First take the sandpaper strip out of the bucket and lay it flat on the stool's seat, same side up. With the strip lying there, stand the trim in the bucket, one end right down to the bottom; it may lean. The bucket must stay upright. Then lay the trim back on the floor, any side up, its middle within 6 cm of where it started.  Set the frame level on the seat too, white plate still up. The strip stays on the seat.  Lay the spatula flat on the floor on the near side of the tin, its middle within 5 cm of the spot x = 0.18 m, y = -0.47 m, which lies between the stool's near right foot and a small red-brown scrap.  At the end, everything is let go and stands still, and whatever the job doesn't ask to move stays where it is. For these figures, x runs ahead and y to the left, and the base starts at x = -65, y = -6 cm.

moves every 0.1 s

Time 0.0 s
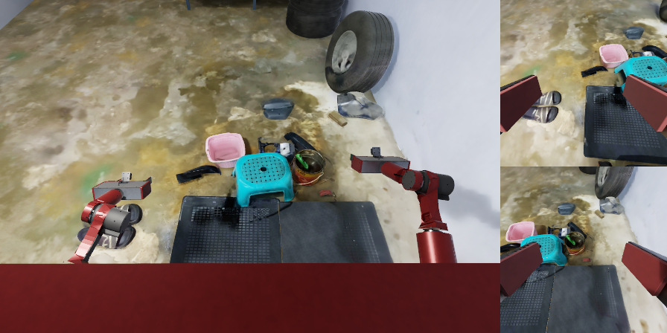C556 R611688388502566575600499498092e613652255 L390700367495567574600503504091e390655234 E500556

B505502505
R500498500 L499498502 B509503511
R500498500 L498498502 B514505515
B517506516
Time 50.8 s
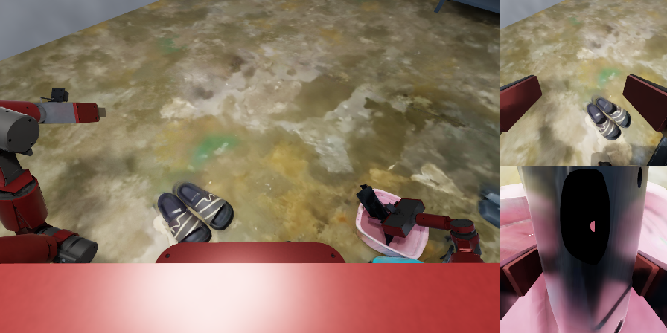C555 R629732352457577547572498570074e621648256 L388610370495567574600503504092e382634292 E500556

R500501500500500500460
R500500500500500500460
R500494500499500499490
R500489500498500498490
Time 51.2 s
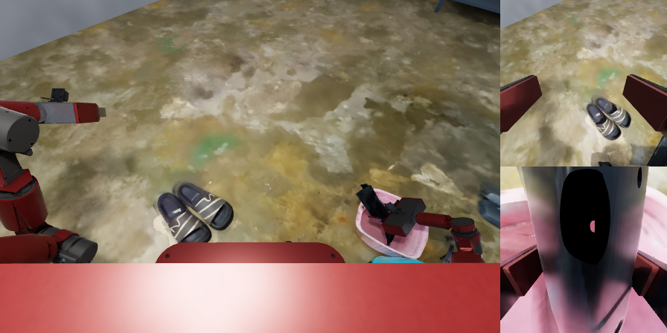C555 R629731353458578547572497569074e621648255 L388610370495567574600503504092e382634292 E500556

R500487500
R500487499498500498490
R500487499497500498490
R499489500
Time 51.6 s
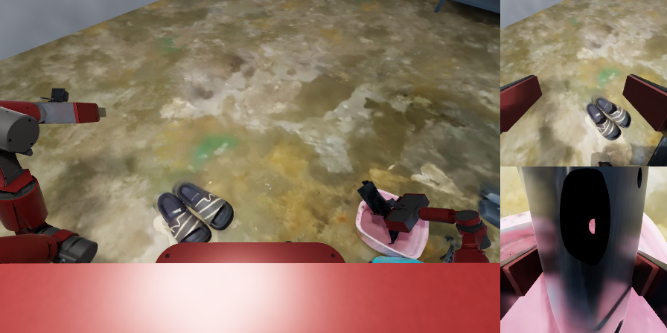C555 R629725353460580544572498569074e621648254 L388610370495567574600503504092e382634292 E500556

R499489501496499496490
R500488500492499493490
R500489501493499493490
R500488501493499493490
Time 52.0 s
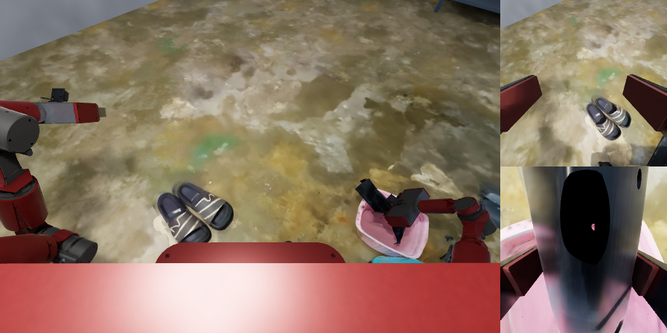C555 R628720352466587535571499570074e620648256 L388610370495567574600503504092e382634292 E500556

R499487501492500492490
R500489501493500493490
R500490501493499493490
R500488501492499492490
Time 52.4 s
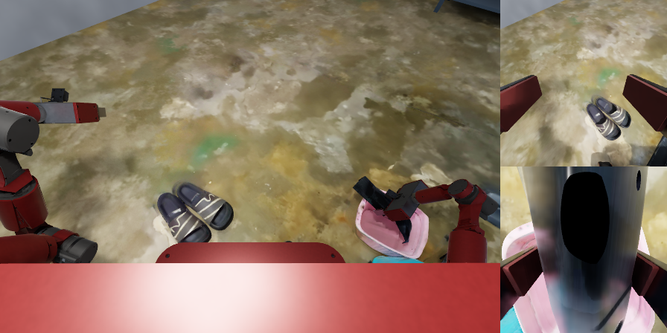C555 R628715352477594524571499571074e620647261 L388610370495567574600503504092e382634292 E500556

R499489502494499494490
R500489502493499494490
R500487501491500492490
R500488502494500494490
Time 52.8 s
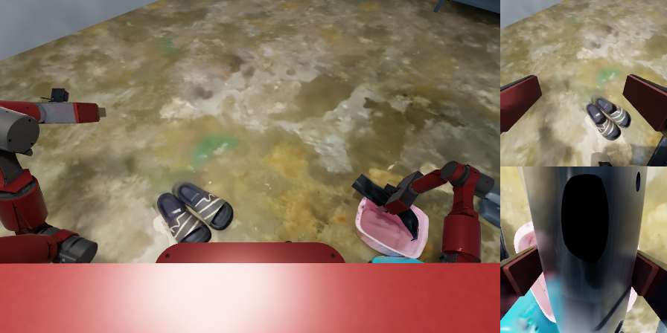C555 R628710353487598513570500571074e619646267 L388610370495567574600503504092e382634292 E500556

R500495501498500498490
hold
hold
hold
R481506501498500500490e489501504
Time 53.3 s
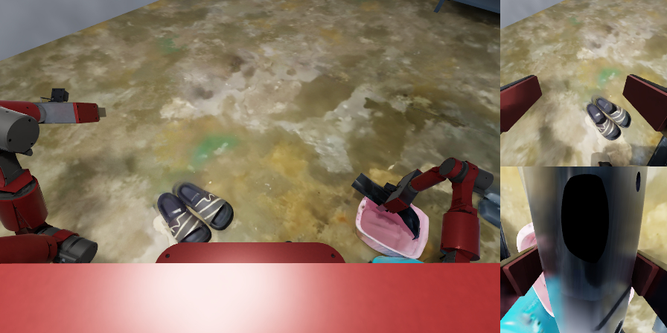C555 R627710353488599511570500571074e616645269 L388610370495567574600503504092e382634292 E500556

R433518503494500500490e463503512
R385523505491499499490e435503518
R362516504492497497490e421498520
R374503502496496495490e427493514
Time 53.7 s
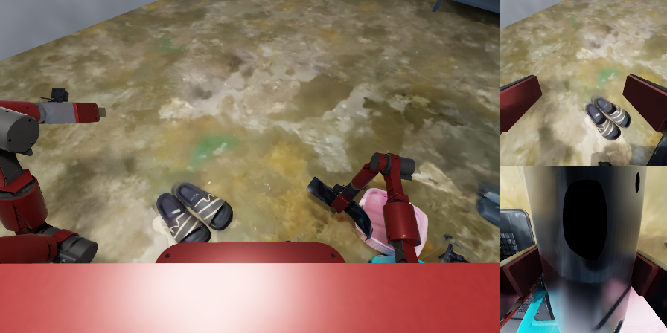C555 R579717354492600500569506572074e593645275 L388610370495567574600503504092e382634292 E500556

R417497500499496496490e451493507
R467497501e481497502
R495499501
hold
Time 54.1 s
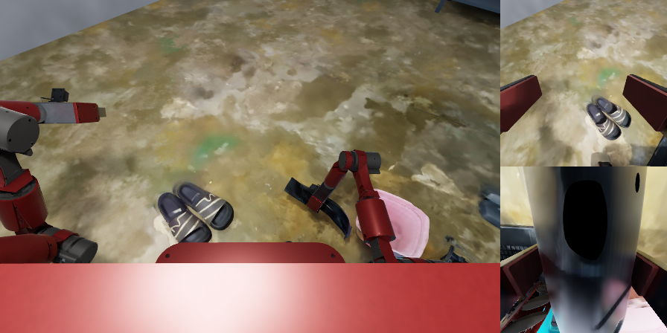C556 R565719350494600499568505573074e583646273 L389612368495567574600503504092e382637289 E500556

hold
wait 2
R502508500500502500490e501501498
R509529500501505500490e502502496
R516551497501507499490e504503494
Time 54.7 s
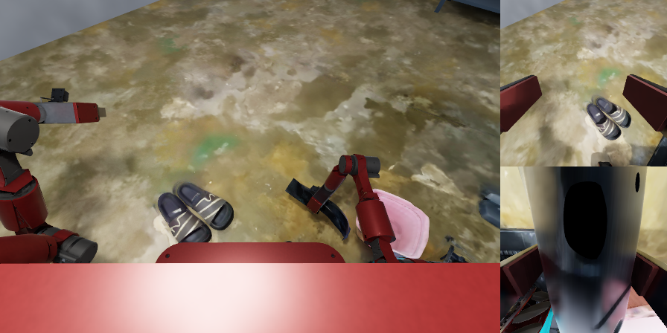C556 R567724351494600501570504571074e583646273 L389612368495567574600503504092e382637289 E500556

R520563490501508498490e506504493
R519563485502508498490e506504492
R515553483501507499490e505503494
R508534487500504500490e503502497
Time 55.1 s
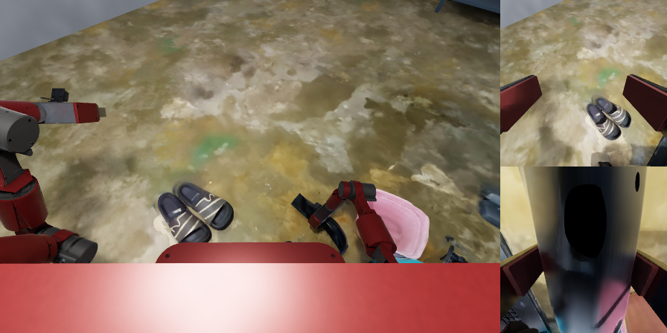C556 R575751344497600503579501562074e585648270 L389612368495567574600503504092e382637289 E500556

R503513494e501501498
R501502499
hold
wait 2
R500507499
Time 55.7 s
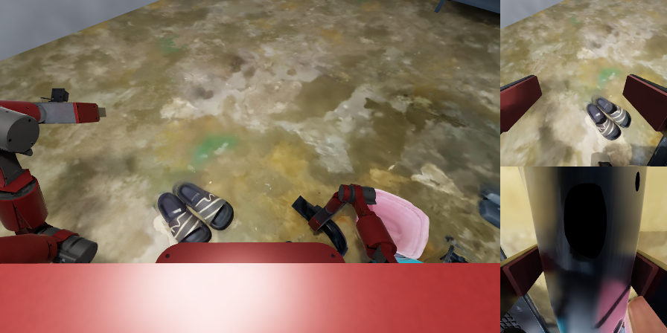C556 R575753343497600503579501561074e586648270 L389612368495567574600503504092e382637289 E500556

R500512499
R501513500500501499490
R501510501
R500506500
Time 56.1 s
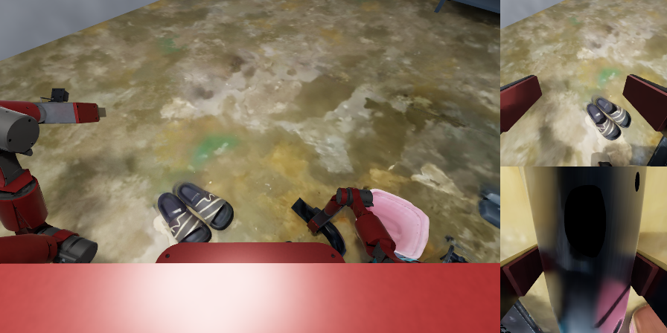C556 R575758343497600503580500560074e586647273 L389612368495567574600503504092e382637289 E500556

R500503500500500500519
R500501500500500500519
R500500501500500500510
hold
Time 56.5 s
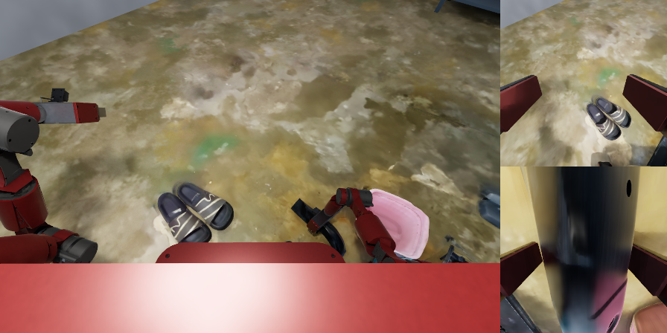C556 R575758343497600503580501561092e586647273 L389612368495567574600503504092e382637289 E500556

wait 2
R500494500
R500489499
R500487499
R500487498
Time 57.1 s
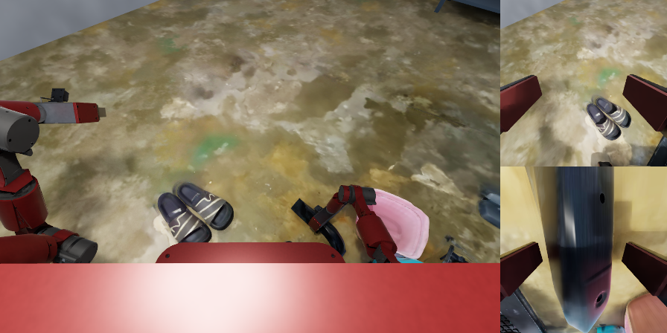C556 R576753344498600503580500560092e586648270 L389612368495567574600503504092e382637289 E500556

R500487500
R500487500
R500492499
R500493499
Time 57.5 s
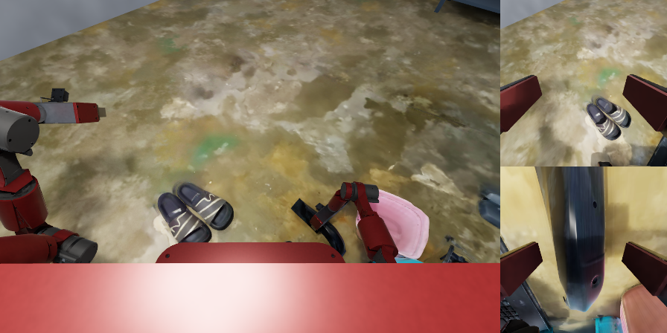C556 R577749344498600503580500560092e585649268 L389612368495567574600503504092e382637289 E500556

R500489499
R500487499
R500487499
R500487499
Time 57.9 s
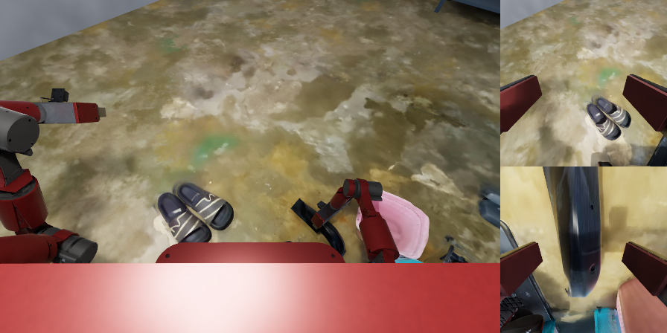C556 R577743343498600503580500560092e585649266 L389612368495567574600503504092e382637289 E500556

R500487499
R500492499
R499498500
hold
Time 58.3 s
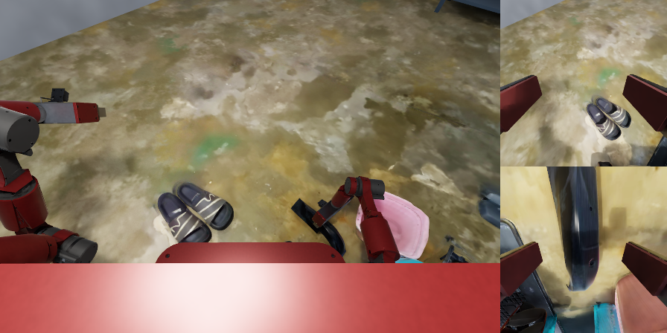C556 R577740343498600503580500560092e585650264 L389612368495567574600503504092e382637289 E500556

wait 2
R505496501501502500500e504501499
R519484505501508500500e514503498
R534470508501515500500e527504500
R542457507502520499500e537504498
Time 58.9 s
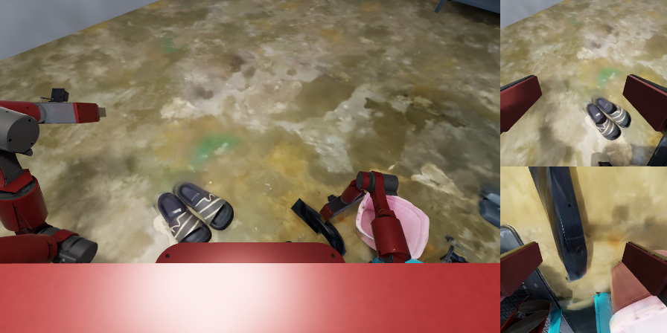C556 R586730345498600505589499545092e592651264 L389612368495567574600503504092e382637289 E500556

R543449502502521499500e544503497
R538446495501519500500e547501496
R531449485500516499500e545499495
R523456480499513499500e540497494
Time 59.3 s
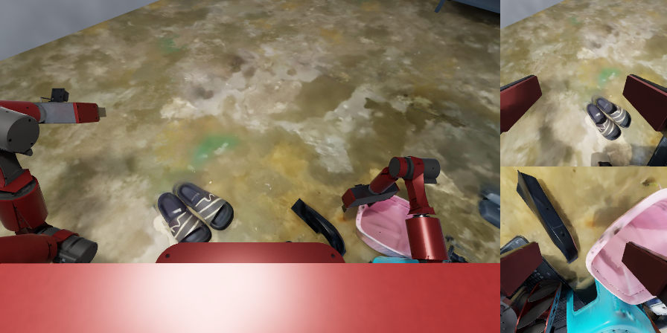C556 R601707342501600506598498518092e610651262 L389612368495567574600503504092e382637289 E500556

R516468480499509499500e532497495
R510481487499504499500e519498497
R504494495e507499500
hold
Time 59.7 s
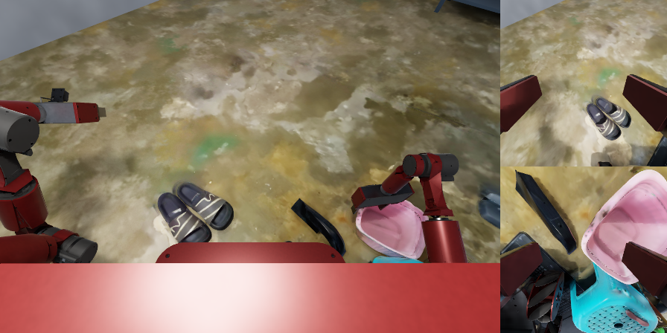C556 R604701337502600504599498512092e618650260 L389612368495567574600503504092e382637289 E500556

hold
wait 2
R506502501500503500500e501500500
R523506504500511500500e505499500
R546513507500522500500e511497500
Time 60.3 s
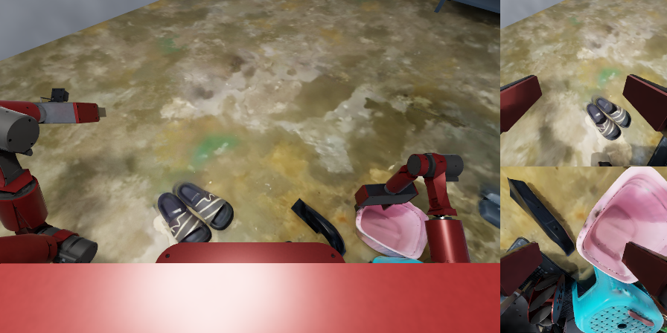C556 R611702339502600504600498500092e620649261 L389612368495567574600503504092e382637289 E500556

R567518507500531499500e516495500
R585522502500538499500e521494500
R599525494500544500500e525492499
R606527483500549501500e528490499
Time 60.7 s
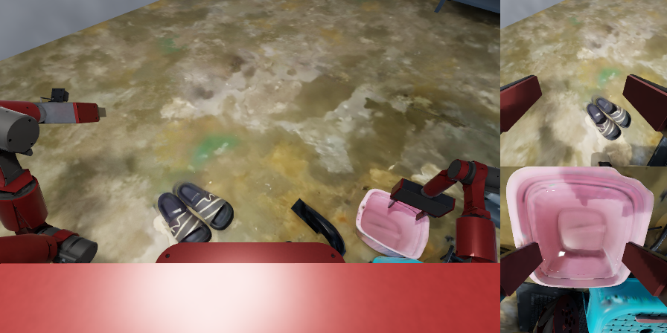C556 R649712338504600502581498441092e629646260 L389612368495567574600503504092e382637289 E500556

R607528471500551500500e530488497
R604528461501552500500e532486496
R595527454502552501500e533484495
R581525451502550503500e532483496
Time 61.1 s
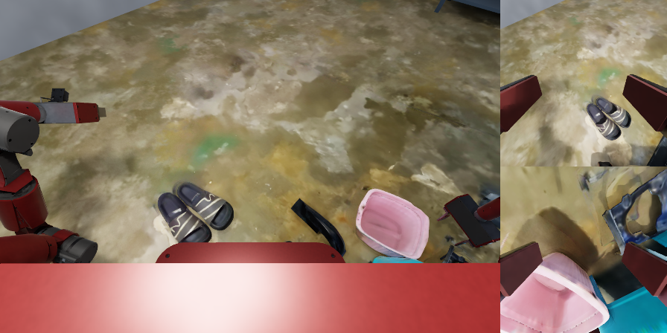C556 R692725321503600501512500401092e643640258 L389612368495567574600503504092e382637289 E500556

R566522452502546503500e531482496
R551519457502542503500e529482494
R538517464503537504500e526483494
R527513472504531504500e522485494
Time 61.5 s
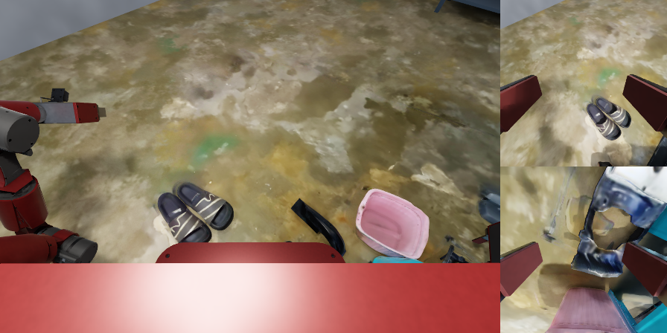C556 R711732305499600503457502410092e654633257 L389612368495567574600503504092e382637289 E500556

R518509480503525503500e518487494
R511507487502518502500e514490496
R506504494501510502500e508493498
R502501498e504497501
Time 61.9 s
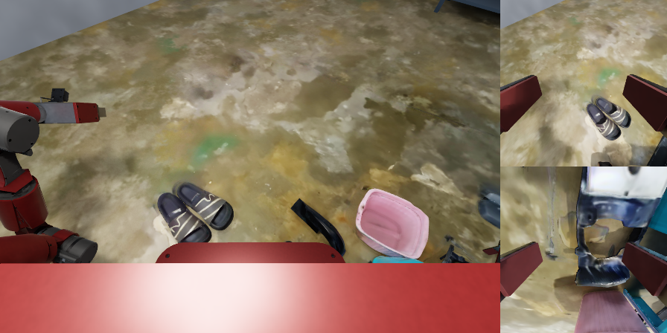C555 R717733303496600506433502425092e660627259 L388610370495567574600503504092e382634292 E500556

hold
hold
hold
hold
R500506500500500500460
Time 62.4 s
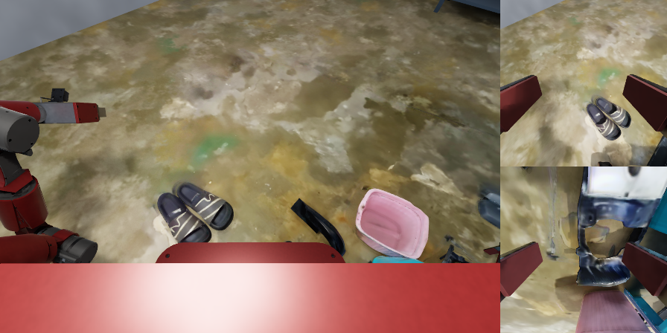C555 R717734303496600506433502426080e661625259 L388610370495567574600503504092e382634292 E500556

R500512500500500499460
R500514500501501499473
R500514500501501500484
R501513500500501500495e522484504
